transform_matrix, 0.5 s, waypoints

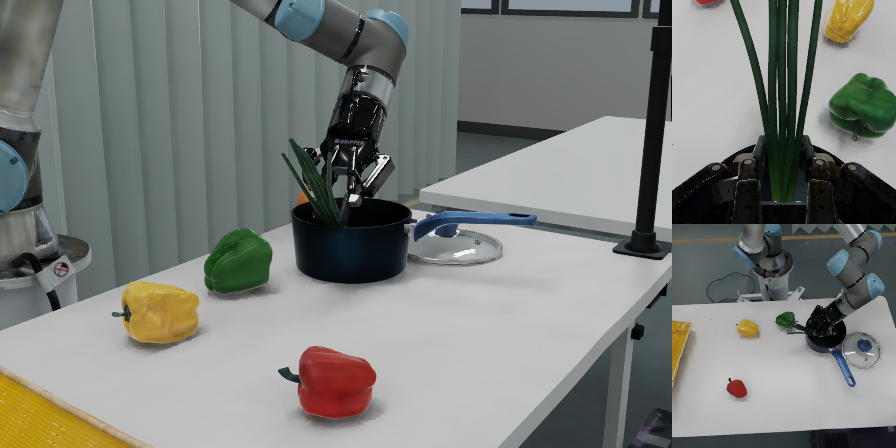R 388 -362 101, -49 -43 -76, -66 75 0, 33. Camera -99 -1384 403, 42 87 -27, 90 -43 0
matrix: -0.565 -0.665 -0.489 0.388 -0.504 0.747 -0.433 -0.362 0.653 0.003 -0.757 0.101; gripper: 0.033

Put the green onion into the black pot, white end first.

matrix: -0.567 -0.665 -0.486 0.417 -0.506 0.747 -0.431 -0.337 0.650 0.002 -0.760 0.166; gripper: 0.049
